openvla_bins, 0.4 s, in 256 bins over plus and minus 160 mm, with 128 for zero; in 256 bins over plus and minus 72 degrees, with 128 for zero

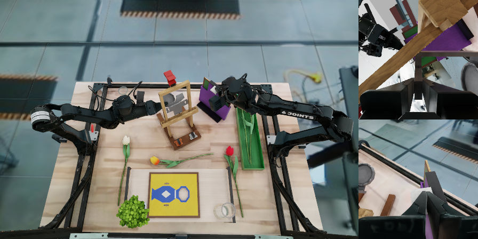R 168 -133 956, -52 -42 74, 80 -54 25, 0. L -64 -68 960, 94 -28 21, -22 -1 97, 10. Camera 1040, 0 -42 -91

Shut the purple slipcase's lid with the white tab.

128 126 125 129 128 129 0 128 128 128 128 128 128 0
